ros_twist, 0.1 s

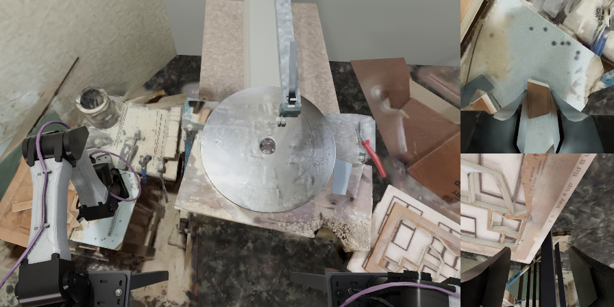R -36 -600 -256, 1 -4 -100, -97 22 -2, 70. L 292 378 -352, 51 20 -84, 34 -94 -1, 25. Camera 55 1 738, 32 0 -95, 1 -100 0

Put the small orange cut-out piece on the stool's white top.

right_twist: {linear: {x: 0.001, y: -0.004, z: 0.003}, angular: {x: 0.00, y: 0.00, z: 0.00}}
right_gripper: {position: 0.071}
left_twist: {linear: {x: 0.000, y: 0.000, z: 0.000}, angular: {x: 0.00, y: 0.00, z: 0.00}}
left_gripper: {position: 0.009}
